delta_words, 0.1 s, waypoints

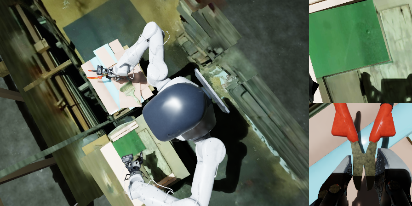R -403 1151 429, -75 66 4, 5 -1 100, 26. L -151 1072 -187, -23 70 67, 95 0 32, 112. Camera 1297, 0 99 17, 100 0 0

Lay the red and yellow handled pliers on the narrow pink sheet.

R left 4 down 10 away 30 cw 9 close 26 L right 3 down 3 tipaway 0 close 1
